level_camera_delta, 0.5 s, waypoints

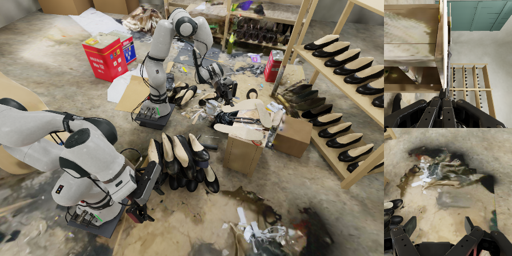R -117 705 282, 48 86 -15, -27 -2 -96, 89. L 248 897 1004, 27 0 -96, 0 -100 0, 2. Camera 1233, 0 74 67, 100 0 0

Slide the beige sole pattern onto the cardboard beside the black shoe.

L485498568500500500498
